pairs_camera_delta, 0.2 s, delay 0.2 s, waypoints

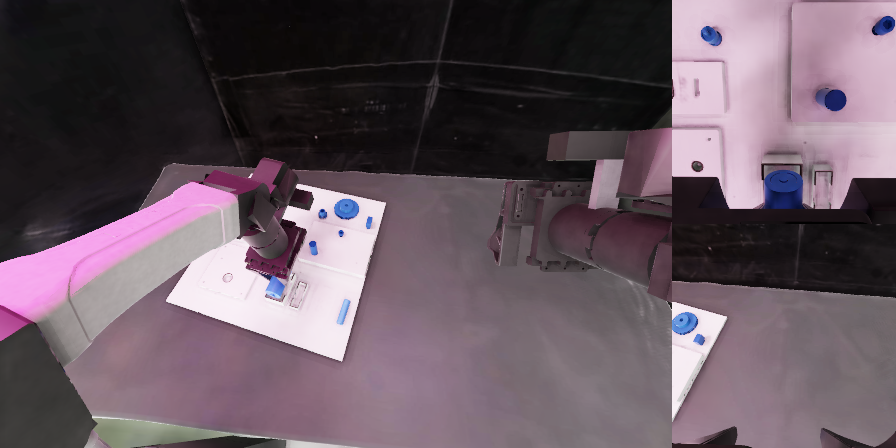R 261 31 397, 4 -20 98, 100 0 -4, 74. L -116 108 550, 9 41 91, 95 24 -20, 29. Camera 566, -3 -57 -82

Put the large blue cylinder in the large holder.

R: position x=+0 y=+0 z=+0 | L: position x=+0 y=+4 z=+12 rotation rx=-0.2 ry=-0.7 rz=+0.4 grip=-29
